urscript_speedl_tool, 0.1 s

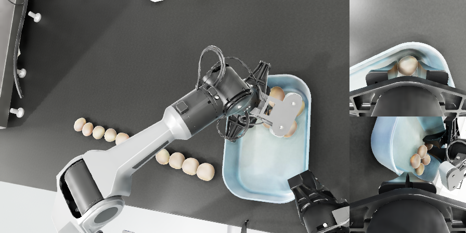R -107 623 49, -30 57 76, -25 -82 52, 0. L -206 672 209, -10 98 16, 54 -8 84, 37. Camera 693, -50 83 26, 86 52 0

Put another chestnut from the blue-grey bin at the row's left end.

speedl(in_tool([0.000, 0.000, 0.000, 0.00, 0.00, 0.00]), a=5) # right
rq_move(255) # right
speedl(in_tool([0.018, 0.008, -0.107, -0.19, -0.04, -0.02]), a=5) # left
rq_move(205) # left
